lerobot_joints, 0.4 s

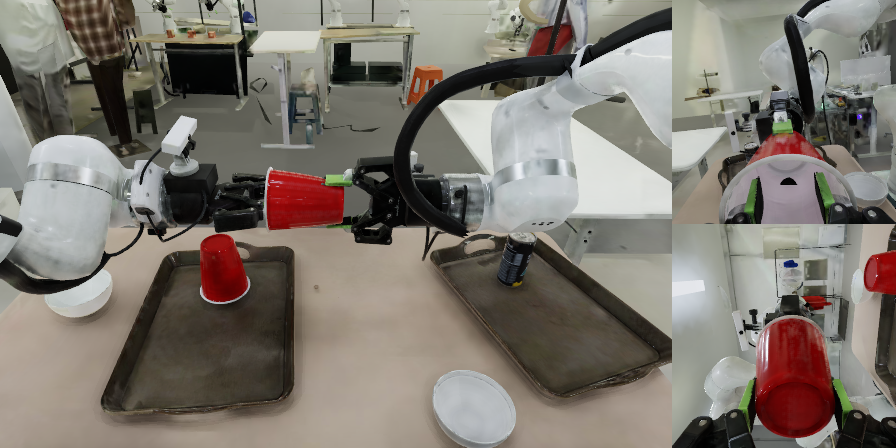R joints 38 -3 -21 -137 101 103 -45, 445 -25 270, -1 100 0, -1 0 -100, 68. L joints -43 -4 27 -138 -100 102 136, 443 40 274, 0 -100 0, -100 0 0, 47. Camera -90 -35 576, 84 0 -54, 0 -100 1
{"right_j1.pos": 38.4, "right_j2.pos": -3.2, "right_j3.pos": -20.9, "right_j4.pos": -136.9, "right_j5.pos": 100.6, "right_j6.pos": 103.1, "right_j7.pos": -44.5, "right_grip.pos": 80, "left_j1.pos": -43.4, "left_j2.pos": -4.4, "left_j3.pos": 27.0, "left_j4.pos": -137.6, "left_j5.pos": -99.5, "left_j6.pos": 102.2, "left_j7.pos": 136.0, "left_grip.pos": 56}

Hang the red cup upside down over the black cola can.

{"right_j1.pos": 37.5, "right_j2.pos": -4.4, "right_j3.pos": -22.1, "right_j4.pos": -137.7, "right_j5.pos": 98.1, "right_j6.pos": 102.7, "right_j7.pos": -43.8, "right_grip.pos": 80, "left_j1.pos": -42.4, "left_j2.pos": -5.5, "left_j3.pos": 27.8, "left_j4.pos": -138.7, "left_j5.pos": -97.8, "left_j6.pos": 101.9, "left_j7.pos": 135.4, "left_grip.pos": 57}
